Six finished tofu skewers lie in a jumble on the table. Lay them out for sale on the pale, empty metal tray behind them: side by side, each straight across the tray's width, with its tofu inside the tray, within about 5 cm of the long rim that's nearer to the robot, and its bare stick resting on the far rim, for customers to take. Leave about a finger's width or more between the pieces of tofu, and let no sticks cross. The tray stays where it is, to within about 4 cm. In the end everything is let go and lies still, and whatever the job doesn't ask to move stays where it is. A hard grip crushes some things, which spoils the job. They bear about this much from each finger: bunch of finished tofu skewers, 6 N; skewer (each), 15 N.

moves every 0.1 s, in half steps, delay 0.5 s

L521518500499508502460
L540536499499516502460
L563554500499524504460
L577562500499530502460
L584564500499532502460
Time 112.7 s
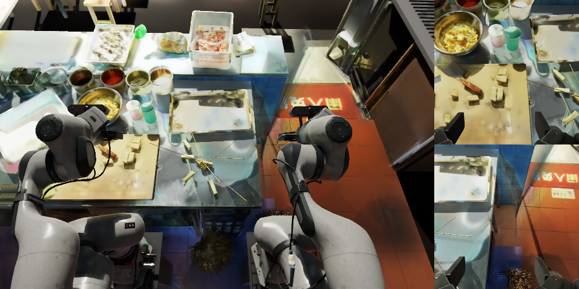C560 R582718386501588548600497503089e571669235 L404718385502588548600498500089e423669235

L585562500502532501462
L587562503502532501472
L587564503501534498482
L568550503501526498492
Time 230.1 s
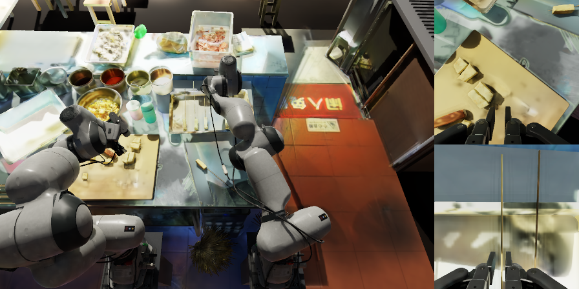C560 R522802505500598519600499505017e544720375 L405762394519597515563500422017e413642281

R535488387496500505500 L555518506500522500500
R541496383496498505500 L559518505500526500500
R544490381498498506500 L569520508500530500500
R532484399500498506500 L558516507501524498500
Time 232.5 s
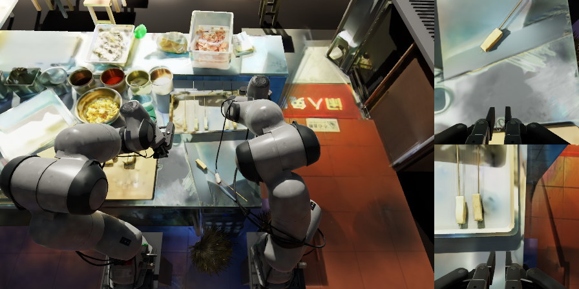C560 R553777445503598519600496503017e546652332 L452778398524597497488500401017e418641307

R514474417506500516500 L560520509498524499500
R514472417508500517500 L560522507499526498500
R520470412508500515500 L567522507499530498500
R511472426508500517500e621494409 L557518504498524499500
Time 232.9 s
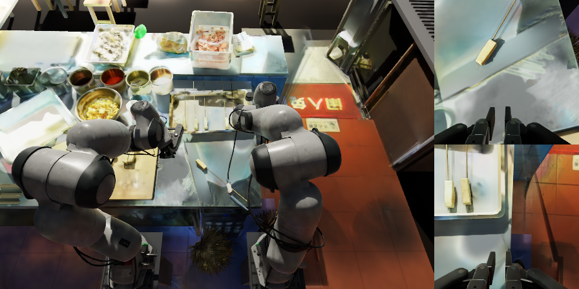C560 R559775436506598519600494502017e555647325 L458780398523597495477500403017e420642312

R513468422508500517500 L561522506498524499500
R518466420506500514500 L565526505498526499500
R526466412505500512500 L571530506498530499500
R518470426505500512500 L559526505498524499500
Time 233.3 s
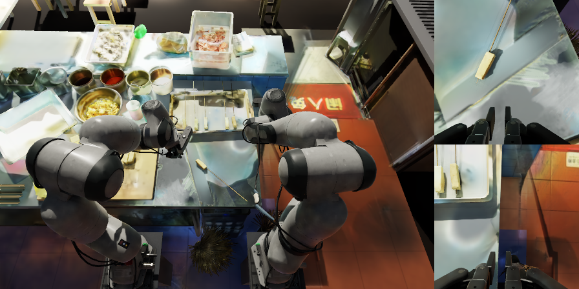C560 R567773426507598520600493501017e571642316 L467783399522597492464500407017e424643317

R515470427505500510500 L557530506498522499500
R512472431505500510500 L552530507498520499500
R511474434504500507500 L548530506498518499500
R509476440504500507500 L546528507498516499500
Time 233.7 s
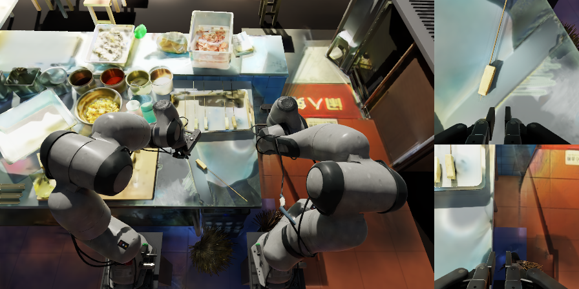C560 R572770416504598521600495500017e584642304 L475787400521597489452501412017e429645323

R504480451504498507500 L538522505498514499500
R500482458504498507500 L532518505500510500500
R498486464505498506500 L525514505500508500500
R497488468503498505500 L522512504500506500500
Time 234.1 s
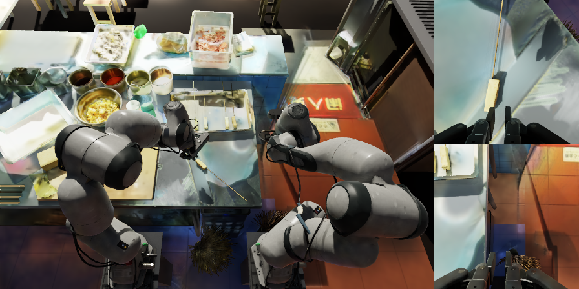C560 R578767407503597522600497499017e593644292 L483791400519597486442500419017e433648328

R496488470503498505500 L520510504500506500500
R496490472503496503500 L518510503500506500500
R497490474503496503500 L518508503502506501500
R497490474503496503500 L518508503
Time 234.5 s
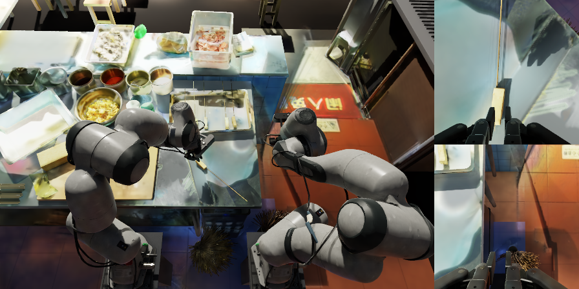C560 R581765401502597522600498499017e597646283 L488795401519597484437500423017e437651333

R494492479503496505500 L513504504
R492494485503496505500 L510500503
R489494488503496503500 L505498504
R489496488503494503500 L503496503
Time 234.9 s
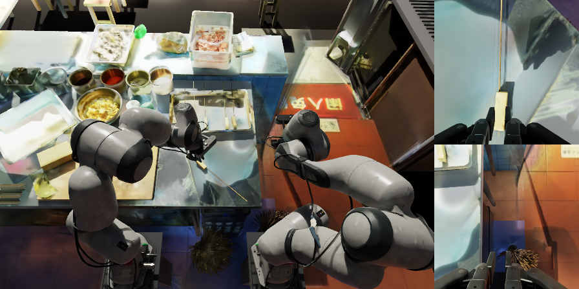C560 R583764398502597523600498498017e598648278 L490798401518597483434499425017e438652335

R489496488503494503500 L503496503
R490496491503496503500 L503496503
R492496491503496503500 L504496501
R493496494
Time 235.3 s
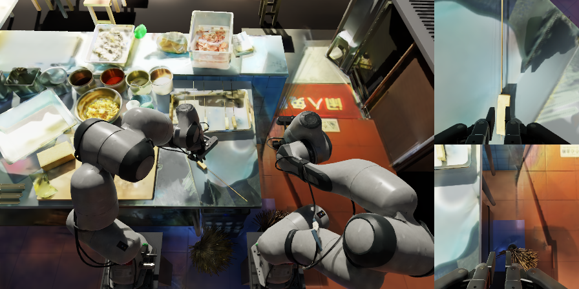C560 R583763397502597523600499497017e599649276 L491799401518597483434499425017e439653336

R497498497
hold
L496498501
R501502504 L496498501
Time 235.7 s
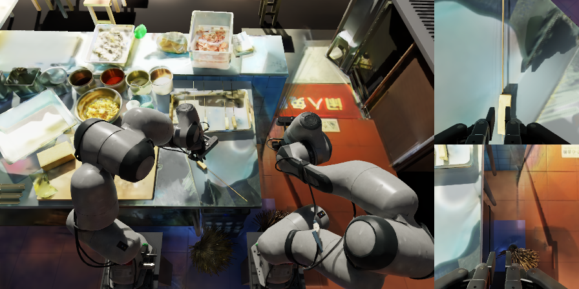C560 R583763396501597523600499498017e599649274 L492798401518597484434500425017e439653336

R501502504 L496498501
R501502504 L496498501
R501502504 L496498501
R501502504
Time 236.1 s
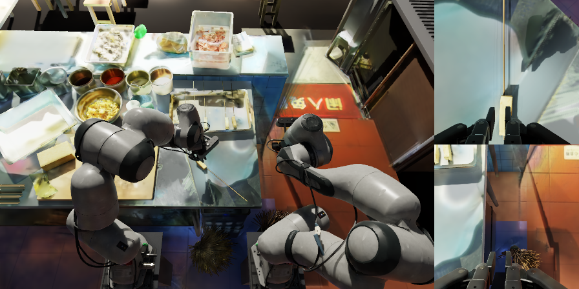C560 R582762395500597524600500500017e600650272 L492798401518597484433500425017e439653335

R501502504
R501502504
R501502504
R501500504
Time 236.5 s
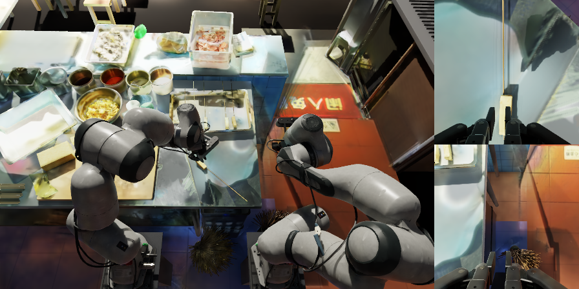C560 R582762395500597524600500500017e600650272 L492798401518597484433500426017e439653335

R501500504
hold
hold
hold
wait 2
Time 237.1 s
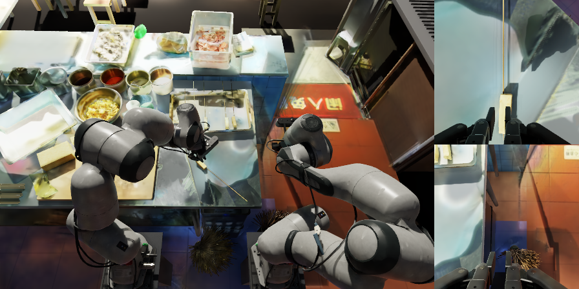C560 R582763395500597524600500500017e600650273 L492798402518597484433500425017e439653335

hold
hold
hold
hold
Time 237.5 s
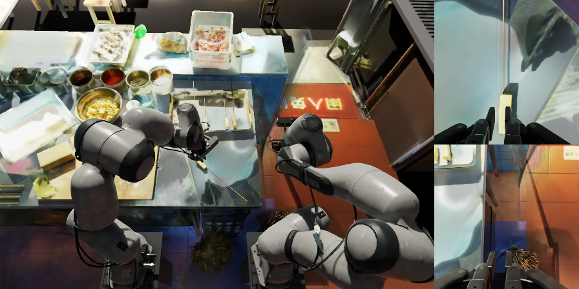C560 R582763396500597524600500500017e599650273 L492798402518597484433500425017e439653335

L510508486
L519516477
L532528464
L542538456
L537534465
L533542474
L527546481
L523546486
L520548489
L519544493
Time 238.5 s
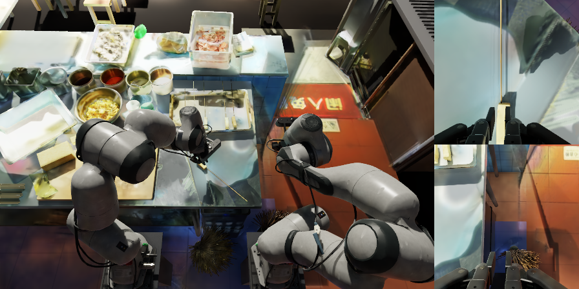C560 R582763396500597524600500500017e599650273 L495800397517597484433499426017e440653335

L518540495
L518536495
L518536497
L517536499
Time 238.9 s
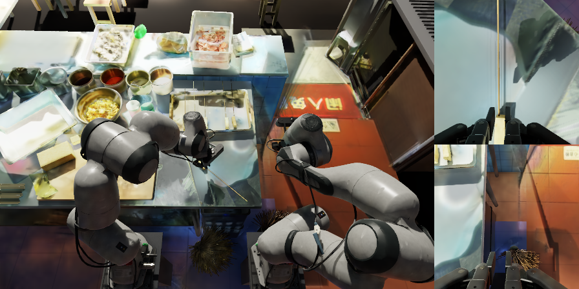C560 R582763396500597524600500500017e599650273 L497804394516597484432499426017e443655336

L517534499
L519528499
L518524501
L518518501500500494500
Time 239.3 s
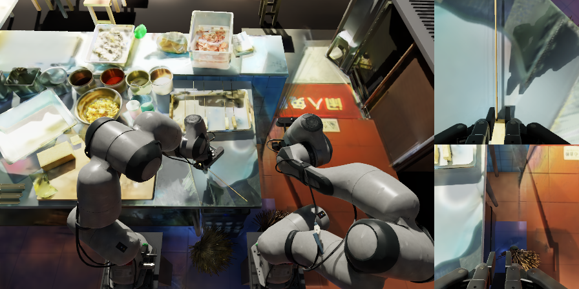C560 R582763396500597524600500500017e599650273 L497808394516597484432499426017e444656338

L518516503500498494500
L518516503498498493500
L518516503498500493500
L514514502
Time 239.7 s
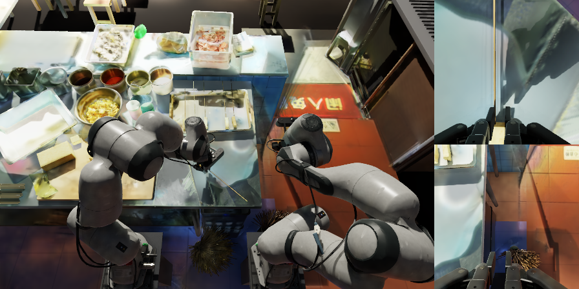C560 R582763396500597524600500500017e599650273 L497810393515598484433498426017e445657339

L509512505
L505506506
L503502505
L501498502500500500490
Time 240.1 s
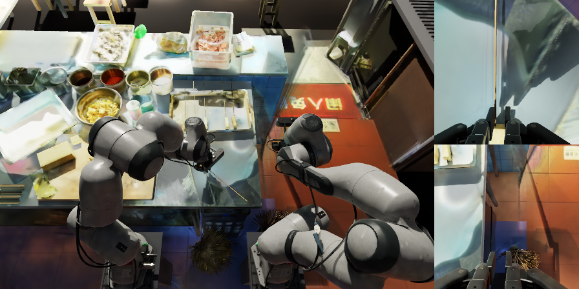C560 R582763396500597524600500500017e599650273 L498811393516597484433499425017e445658339

L500496500500500500490
L499496498500500500493
L499496496
L497496495
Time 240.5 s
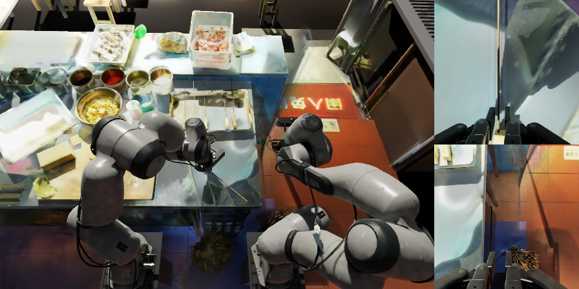C560 R582763396500597524600500500017e599650273 L499813394518597483433500426017e446659341

L497496497
L497496497
L497496497
L497496497
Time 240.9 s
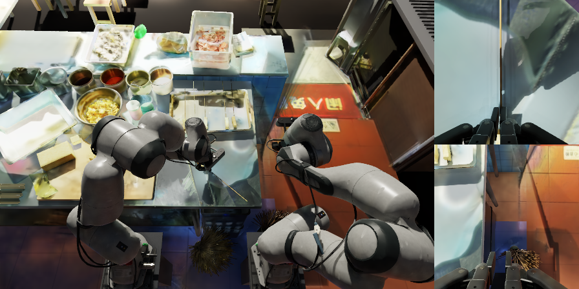C560 R582763396500597524600500500017e599650273 L500813394518597484433500426007e446660342

L497496497
L497496497
L497496497
L497496497
L497496497
L497498497
L497498497
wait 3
L502500501499500502495
L502500501499500502495
hold
hold
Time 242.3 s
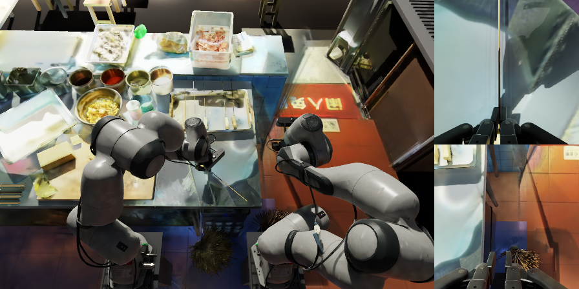C560 R582763396500597524600500500017e599650273 L499812394518597484433500426007e445659341

hold
hold
hold
hold
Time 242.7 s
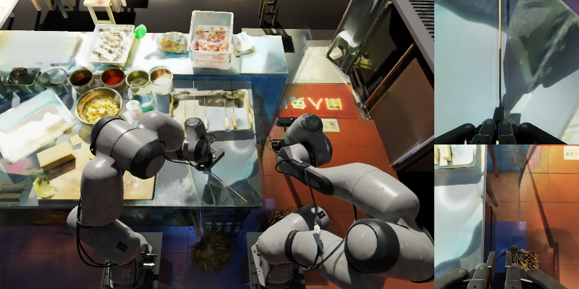C560 R582763396500597524600500500017e599650273 L499812394518597484433500426002e445659341

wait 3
L497502503
L497502503
hold
hold
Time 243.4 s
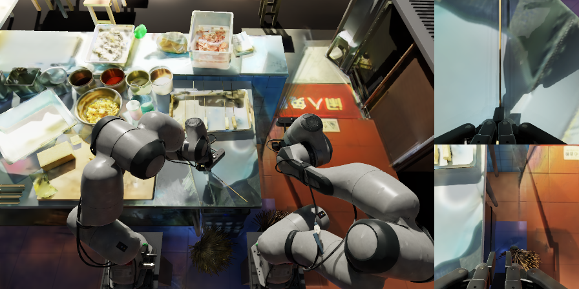C560 R582763396500597524600500500017e599650273 L500812393518597483433500426002e446659341

hold
hold
L502476501
L500448500
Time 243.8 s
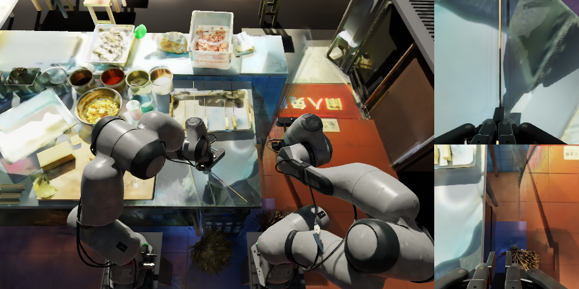C560 R582763396500597524600500500017e599650273 L499812394518597483433499426002e446659341

L502412509501492498498
L501382517501484498498
L500394534501470498498
L501418544501458498498
L501454552501450498498
L504482556499446498498
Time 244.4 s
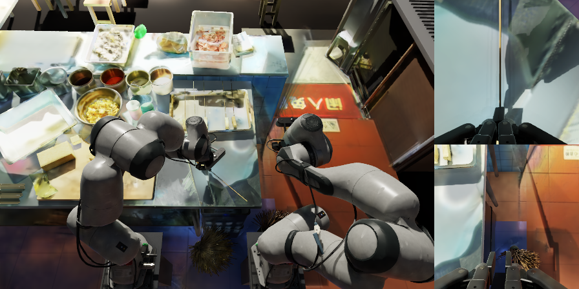C560 R582763396500597524600500500017e599650273 L500810394517597483433499426002e445658340

L508498559499444498498
L514504567499442496498
L518508572502442494498
L521512577502442494498
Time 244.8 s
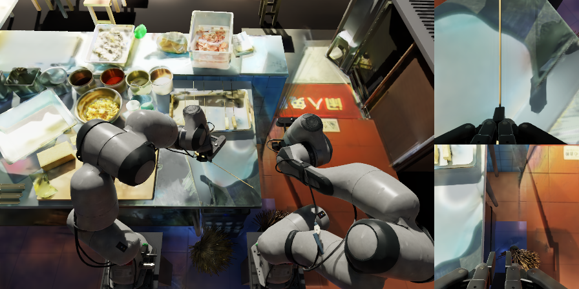C560 R582763396500597524600500500017e600650273 L500795400521597487445500416002e440653334

L522516580504440495498
L522516580504440495498
L522516582504440495498
L522514582504440493498
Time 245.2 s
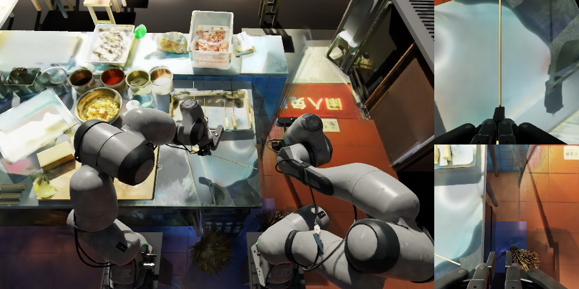C560 R582763396500597524600500500017e600650273 L499792408523597491470498405002e440653334

L521514583504440493498
L519514583504440493498
L519514583506440495498
L519514583506440495498
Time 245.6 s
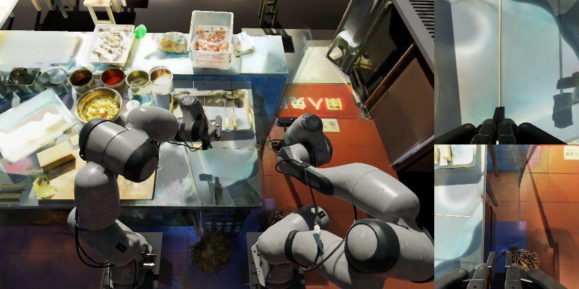C560 R582763396500597524600500500017e600650273 L501792418524597499502498400002e442655337

L519514585506440495498
L517514584506440495498
L514514586507440496498
L514514588507440496498
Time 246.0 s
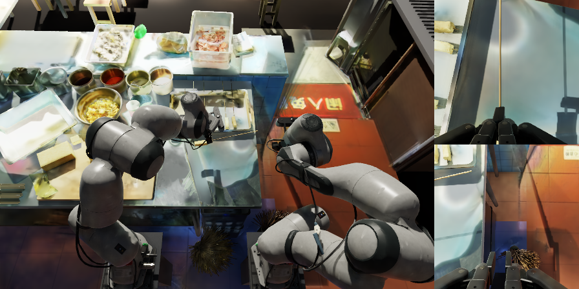C560 R582763396500597524600500500017e600650273 L502792428525597506530498405002e446658339

L514516588507442496498
L514516588507442498498
L511516589507442498498
L511516589508442500498
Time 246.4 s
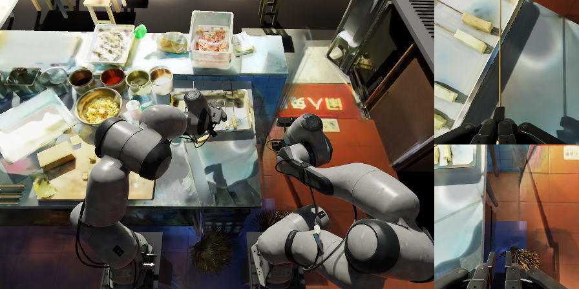C560 R582763396500597524600500500017e600650273 L504791437523597513554498416002e449661341

L510516586506442500498
L510518586506444500498
L508518584504444501498
L507520583504444501498
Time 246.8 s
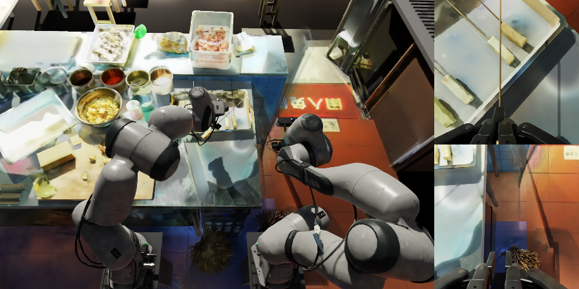C560 R582763396500597524600500499017e600650273 L505791447519596520576498435002e455666342

L507524588504444501498
L509530590504444501498
L508544586504452501498
L508554579504462501498
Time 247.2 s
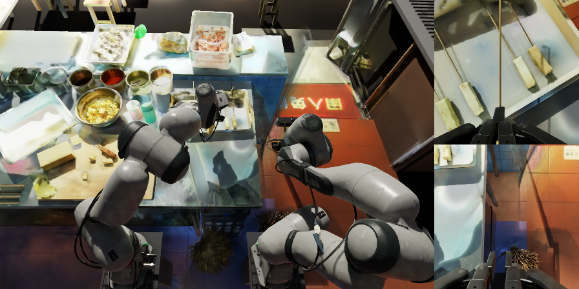C560 R582763396500597524600500499017e600650273 L506790457513596527592499460002e462672344

L506558571504470501498
L505556562502478501498
L502552551502486501498
L498546543501492498498
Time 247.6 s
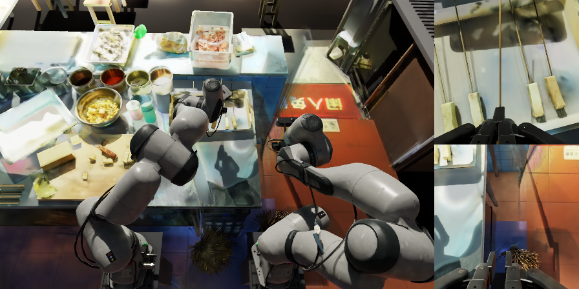C560 R582763396500597524600500499017e600650273 L507791467504595530599499487002e467680346

L496542536
L495538532
L496538528
L497538524
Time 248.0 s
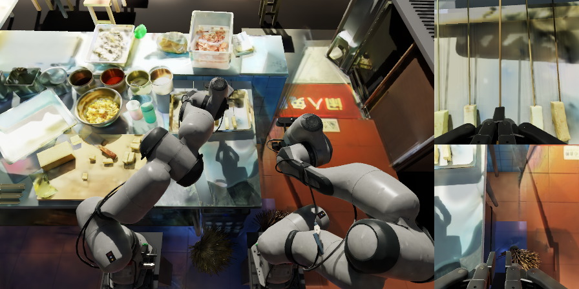C560 R582763396500597524600500499017e600650273 L509796474498595531600501502002e471691350

L498538522
L499532518
L499528516
L498524514497498495498
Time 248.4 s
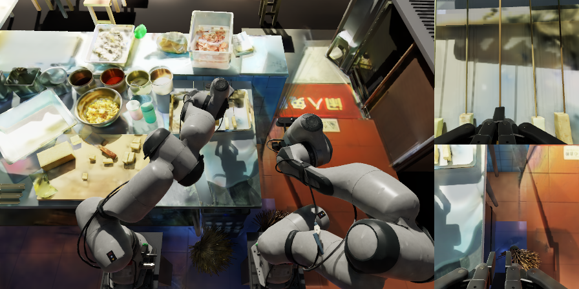C560 R582763396500597524600500499017e600650273 L509799478497595532600502505002e471696352

L499522512497498495498
L497520512497498495498
L497520512500498494498
L497520510
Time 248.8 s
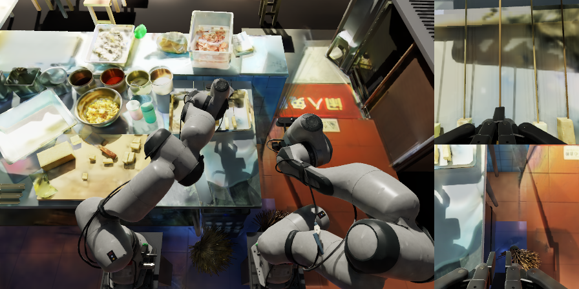C560 R582763396500597524600500499017e600650273 L509801479496595532600503505002e471699353

L500516508
L505508506
L507500504
L510496503
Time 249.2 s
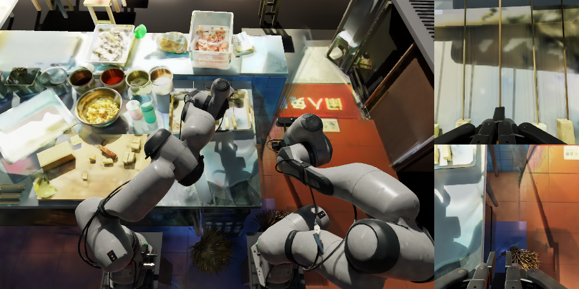C560 R582763396500597524600500499017e600650273 L509802479496595532600502505002e471700354

L506496500
L502498499
hold
hold
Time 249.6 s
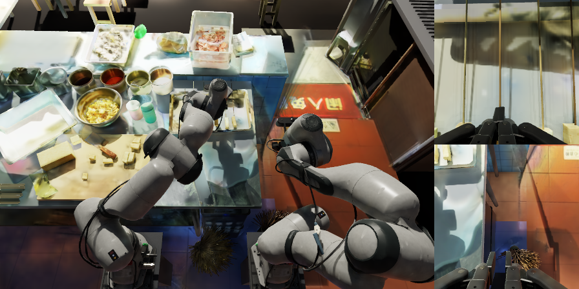C560 R582763396500597524600500499017e600650273 L507804480497595531600501506002e470701356

L497502497
L497502495
L497502495
L497502497
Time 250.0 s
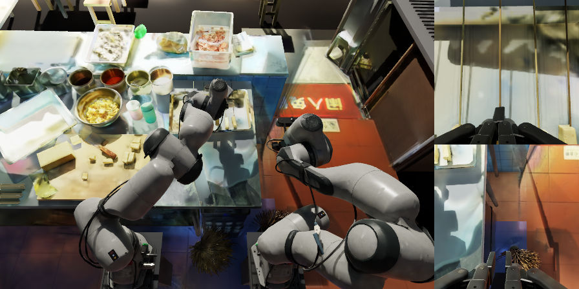C560 R582763396500597524600500499017e600650273 L509804481498595532600500506002e470701356

L497500497
L497500497
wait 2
L498496499
L498496499
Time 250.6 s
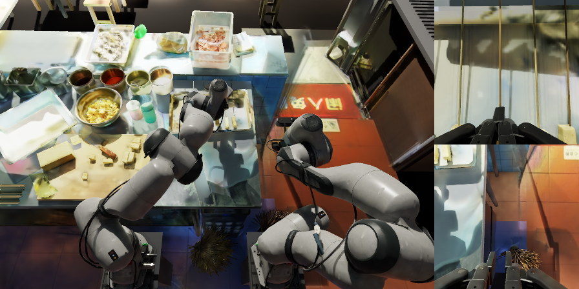C560 R582763396500597524600500499017e600650273 L509804481499595532600499506002e470701355

L498496499
L497504503
L496512505
L498520508
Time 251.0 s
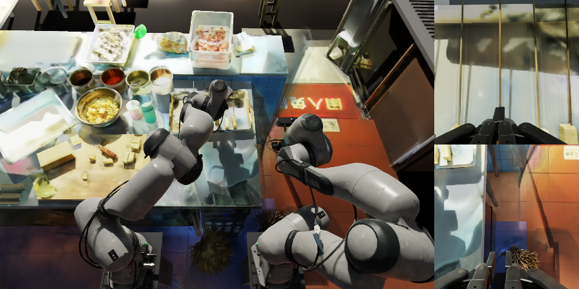C560 R582763396500597524600500499017e600650273 L508805481498595532600500506002e470701355

L497526512
L498530514
L499528516
L501522517
L505514518
L507508519
L507506519
L508506517501500498515
